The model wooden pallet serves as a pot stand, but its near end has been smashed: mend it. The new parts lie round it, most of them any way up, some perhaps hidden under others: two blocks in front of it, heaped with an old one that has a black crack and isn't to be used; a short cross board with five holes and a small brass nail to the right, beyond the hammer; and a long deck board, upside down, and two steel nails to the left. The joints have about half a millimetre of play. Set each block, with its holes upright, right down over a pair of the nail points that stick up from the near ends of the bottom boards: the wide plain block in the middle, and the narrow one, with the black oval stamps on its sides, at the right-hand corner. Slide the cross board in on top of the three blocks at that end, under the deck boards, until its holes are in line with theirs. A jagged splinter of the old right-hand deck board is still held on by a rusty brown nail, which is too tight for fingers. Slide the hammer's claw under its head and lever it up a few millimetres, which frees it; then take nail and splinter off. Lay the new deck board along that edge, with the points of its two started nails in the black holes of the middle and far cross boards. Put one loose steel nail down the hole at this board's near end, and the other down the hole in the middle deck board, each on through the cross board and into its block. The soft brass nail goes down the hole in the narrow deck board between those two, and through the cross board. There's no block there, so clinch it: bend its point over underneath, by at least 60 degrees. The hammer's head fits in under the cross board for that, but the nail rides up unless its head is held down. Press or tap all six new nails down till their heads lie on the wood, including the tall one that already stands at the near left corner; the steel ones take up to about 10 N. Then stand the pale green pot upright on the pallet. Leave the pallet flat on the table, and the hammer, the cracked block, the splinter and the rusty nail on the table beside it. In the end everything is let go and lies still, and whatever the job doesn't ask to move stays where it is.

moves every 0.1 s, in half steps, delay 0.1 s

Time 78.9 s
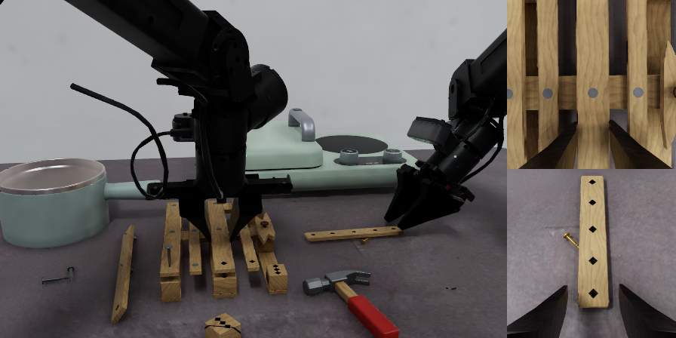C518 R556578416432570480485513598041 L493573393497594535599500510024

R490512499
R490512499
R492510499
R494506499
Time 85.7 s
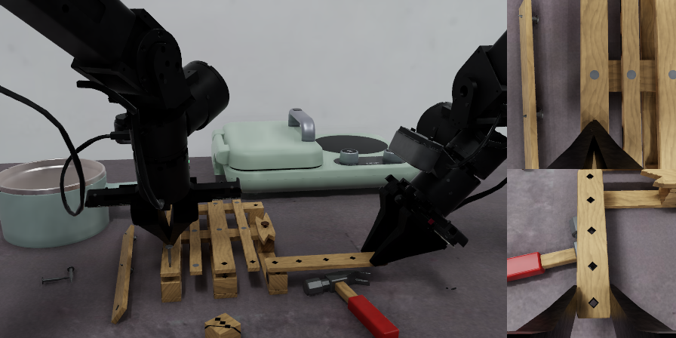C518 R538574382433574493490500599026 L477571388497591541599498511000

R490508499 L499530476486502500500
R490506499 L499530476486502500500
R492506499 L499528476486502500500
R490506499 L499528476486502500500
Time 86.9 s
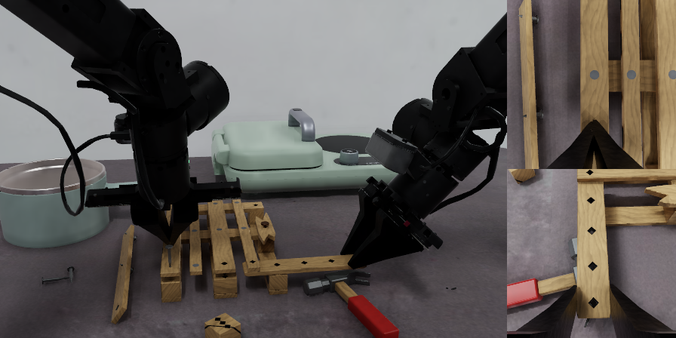C518 R531574381434575493490501600026 L477571388497591541599498511000

R486504498 L499530476486502500500
R488504499 L499528476486502500500
R486504498 L499528476486502500500
R484504500 L499530476486502500500
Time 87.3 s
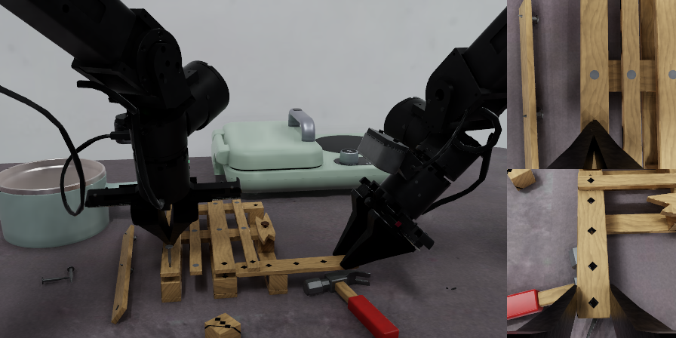C518 R529574380434574493490501600026 L477571388497591541599498511000

R488504501 L499530476486502500500
R488504501 L499530476486502500500
R486504500 L499528476486502500500
R486504500 L499528476486502500500
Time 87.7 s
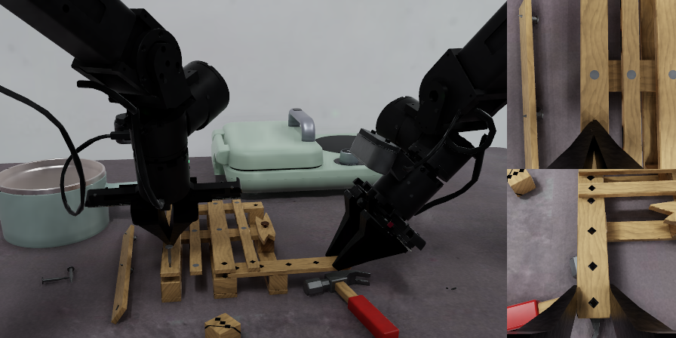C518 R527574380434574493491502600026 L477571388497591541599498511000

R486504502 L499530476486502500500
R486504502 L499530476486502500500
R486502502 L499530476486502500500
R486502502 L499530476486502500500
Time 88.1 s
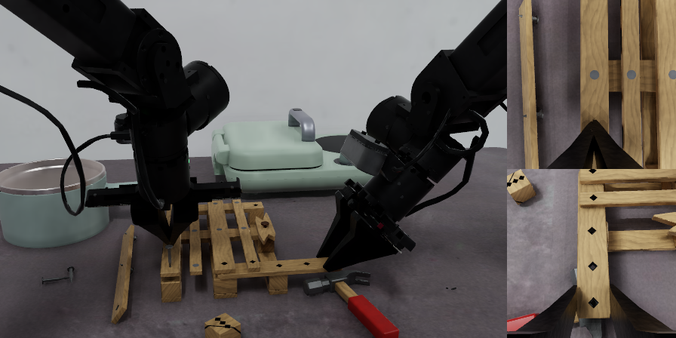C518 R524574379434574492490502600025 L477571388497591541599498511000

R485502504 L499530476486502500500
R483502504 L499530476488502501500
R484502502 L499528476486502500500
R484502502 L499530476486502500500
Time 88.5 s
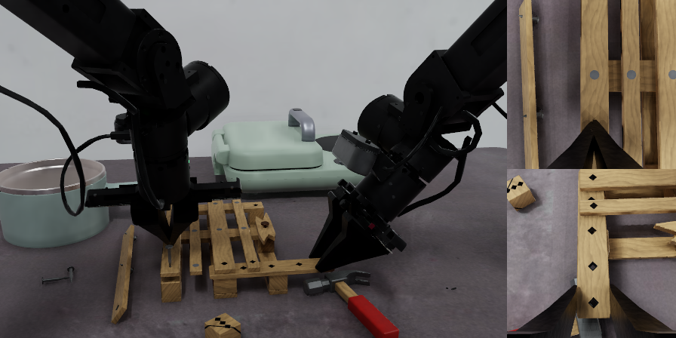C518 R521574379434575492490502600025 L477571388497591541599498511000

R485502504 L499530476486502500500
R485502504 L499530476486502498500
R483502504 L499530476486502500500
R485502504 L499532476486502500500
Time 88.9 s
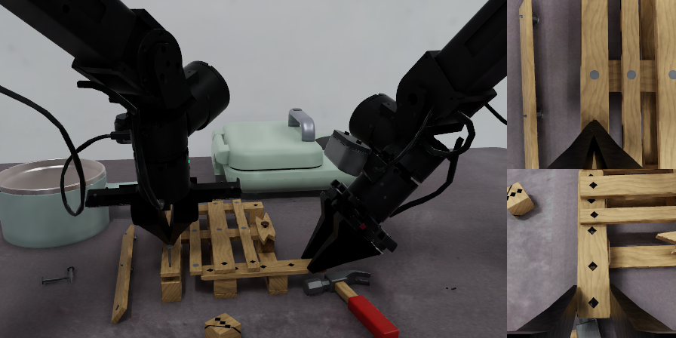C518 R519574379434575492490502600025 L477571388497591541599498511000

R483502504 L499530476486502500500
R483502504 L499530476486502500500
R485500504 L499530476486502500500
R485500504 L499528476486502500500
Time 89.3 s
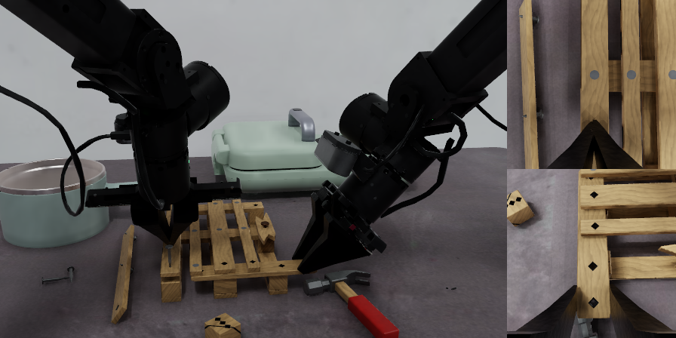C518 R516574378434575492490502599025 L477571388497591541599498511000

R483500504 L499528476486502498500
R481500504 L499530476486502500500
R481500504 L499532476486502500500
R481500504 L499530476486502500500
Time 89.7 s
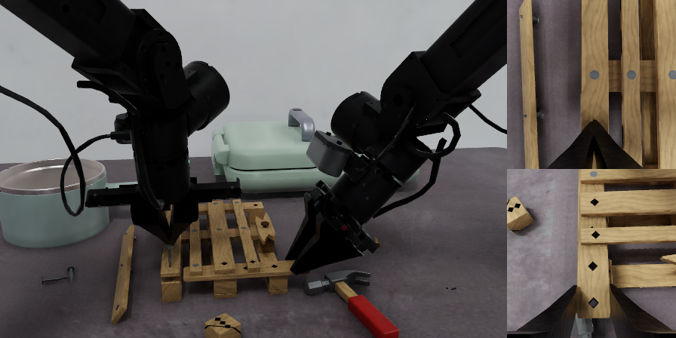C518 R514574378434575492490502600025 L477571388497591541599498511000

R483500504 L499530476486502500500
R483500506 L499530476486502500500
R483500506 L499530476486502500500
R483500506 L499530476486502500500
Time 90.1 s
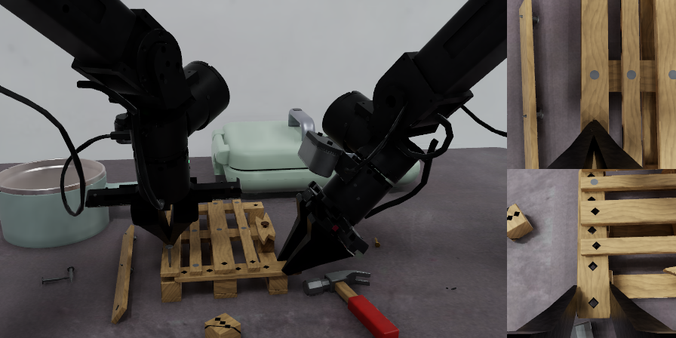C518 R512574378434575492490503599025 L477571388497591541599498511000

R481500504 L499528476486502498500
R481500506 L499528476486502498500
R483500506 L499530476486502500500
R489500507 L499532476486502500500
